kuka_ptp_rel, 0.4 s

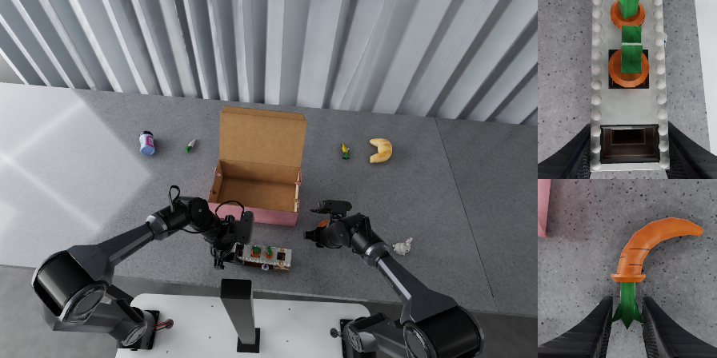R joints 21 76 -41 1 45 18, 240 -198 28, 28 14 -95, 4 -99 -14, 21. L joints -37 89 -55 -33 55 74, 184 39 49, -7 -45 -89, -100 9 3, 46. Camera -100 -31 834, 56 -1 -83, 3 -100 3

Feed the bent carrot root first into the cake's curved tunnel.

R: PTP_REL {A1 0.23, A2 -0.72, A3 -1.72, A4 -0.13, A5 2.33, A6 0.35}
R: GRIP(0.0)
L: PTP_REL {A1 -0.38, A2 -0.91, A3 -1.51, A4 1.25, A5 1.57, A6 -2.39}
L: GRIP(0.0)
